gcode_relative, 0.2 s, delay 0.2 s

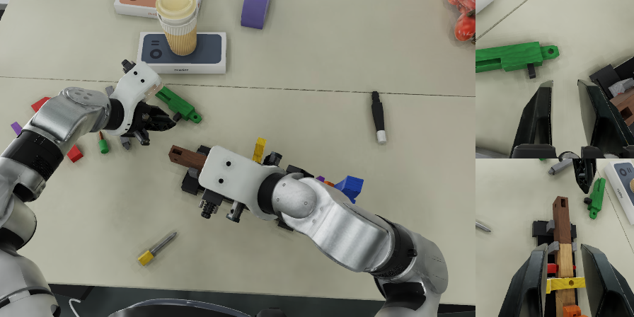R 268 32 166, 39 66 -64, 92 -24 32, 23. L 394 152 77, 42 -55 -72, -68 -72 15, 18. Camera 62 -18 683, 41 6 -91, 14 -99 0

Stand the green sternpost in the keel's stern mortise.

T1 G91 G1 X5.0 Y0.3 Z-4.1 A-0.1 B-0.1 C-0.9 S23.7
T2 G91 G1 X4.9 Y2.0 Z-5.8 A1.5 B-0.3 C1.5 S19.6
